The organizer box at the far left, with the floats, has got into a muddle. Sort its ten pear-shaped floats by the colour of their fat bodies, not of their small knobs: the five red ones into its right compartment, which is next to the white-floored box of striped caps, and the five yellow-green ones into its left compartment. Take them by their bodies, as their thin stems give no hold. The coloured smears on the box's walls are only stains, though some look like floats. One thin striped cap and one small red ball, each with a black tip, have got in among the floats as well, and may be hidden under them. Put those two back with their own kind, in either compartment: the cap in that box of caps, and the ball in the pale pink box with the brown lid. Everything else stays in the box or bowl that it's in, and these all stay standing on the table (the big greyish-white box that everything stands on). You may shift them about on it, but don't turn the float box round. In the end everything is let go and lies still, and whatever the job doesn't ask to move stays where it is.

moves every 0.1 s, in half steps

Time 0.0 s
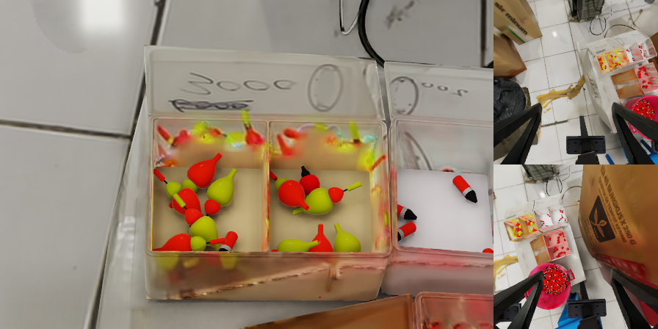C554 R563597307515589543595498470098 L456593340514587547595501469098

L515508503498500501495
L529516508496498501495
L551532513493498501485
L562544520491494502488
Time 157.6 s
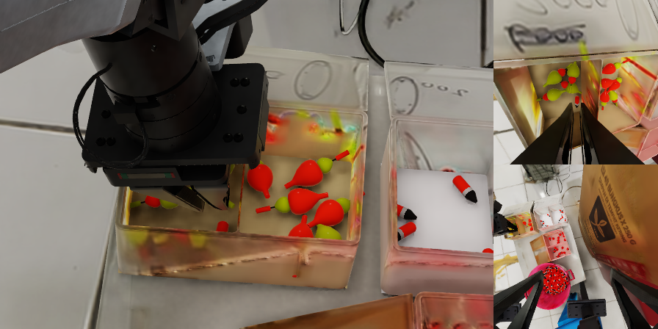C554 R563597307515589543595498470098 L505663366526596506596475489012

L505518491
L504524489
L501524489
L500520490
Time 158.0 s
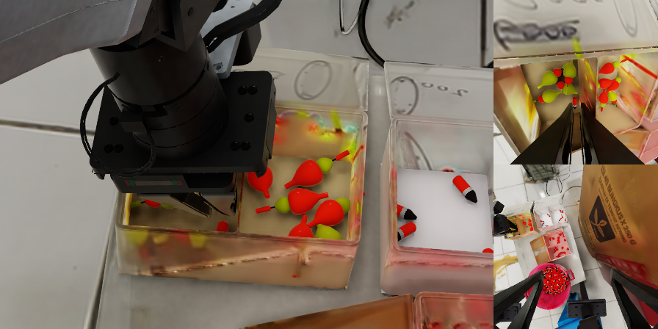C554 R563597307515589543595498470098 L506664365526596506596475487012

L498516491
L498516491
L498516491
L498516491
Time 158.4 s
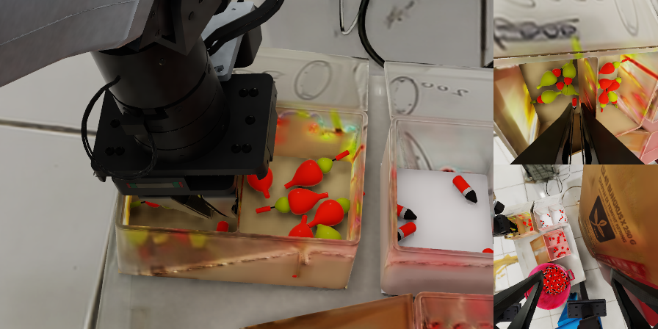C554 R563597307515589543595498470098 L506664365526596506596475488012

L497514492
L498510494
L500506497
L499504498
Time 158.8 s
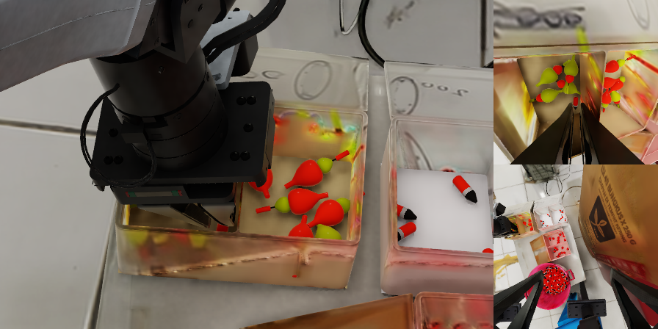C554 R563597307515589543595498470098 L506665364526596505596475489012

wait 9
L501510502
L503516500
L504522502
L504526502
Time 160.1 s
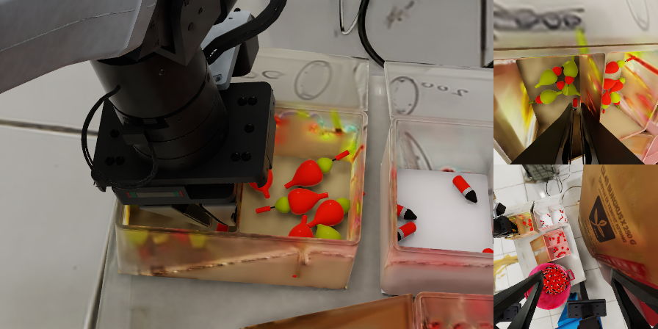C554 R563597307515589543595498470098 L506666365526596506596475489012

L506530501
L504526499
L504524499
L504522499
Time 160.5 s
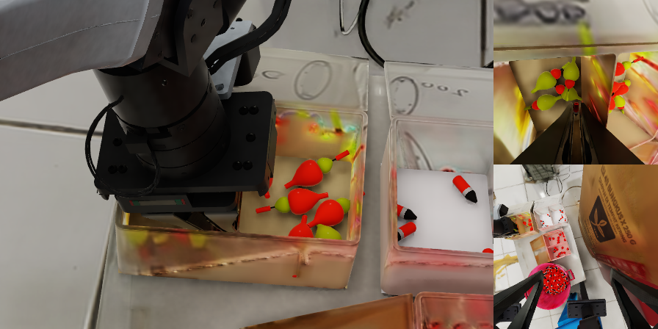C554 R563597307515589543595498470098 L506668365526596506596475489012

L504518499
L503516498
L503514498
L503514498
L503514498498500501495
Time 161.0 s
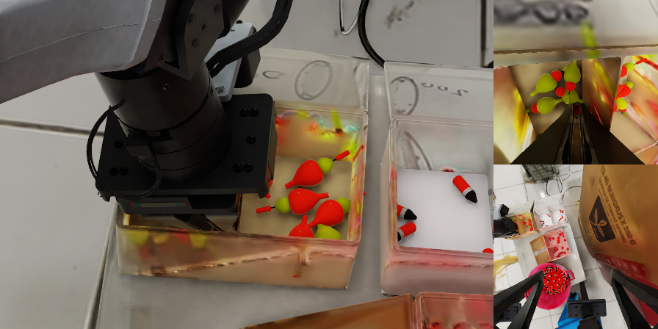C554 R563597307515589543595498470098 L506669365526596506596475489011

L503512498498500501495
L503510498498500501495
L502508496498500501495
L502508496498500501495
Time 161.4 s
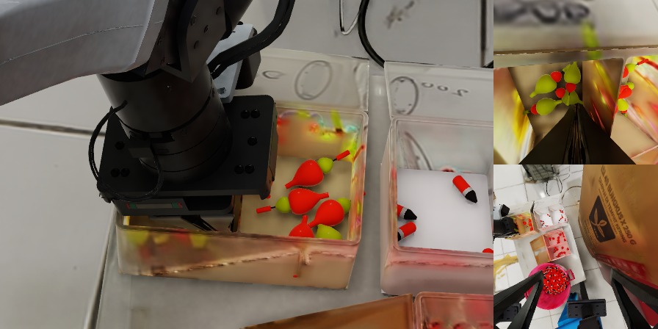C554 R563597307515589543595498470098 L506669365525597506596476490006

L502508496497500500495
L502508496499500498495
L502508496499500498506
L502508496
L502508496
L502508496
L502508496
L502508496
L502508496
L502508496
L502508496
L502508496
L502508496
L502508496
L502508496
L496492495
L493478495
L487456493
L481434489
